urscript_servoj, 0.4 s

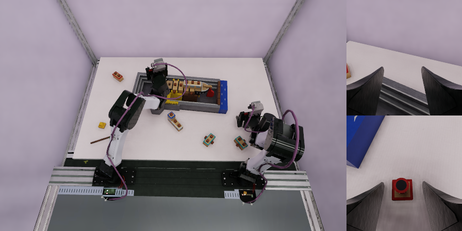R joints -23 94 14 55 -32 -14, 335 -354 22, 91 21 -35, 22 -98 0, 61. L joints -30 129 76 67 -50 10, 557 141 169, 92 35 17, 35 -94 0, 60. Camera -168 6 935, 48 2 -88, 2 -100 -2
servoj([-0.3932, 1.6363, 0.2472, 0.9535, -0.5651, -0.2488]) # right
rq_move(76) # right
servoj([-0.5281, 2.2504, 1.3346, 1.1673, -0.8676, 0.1743]) # left
rq_move(78) # left

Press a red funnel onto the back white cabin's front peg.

servoj([-0.3899, 1.6498, 0.2479, 0.9632, -0.5640, -0.2488]) # right
rq_move(75) # right
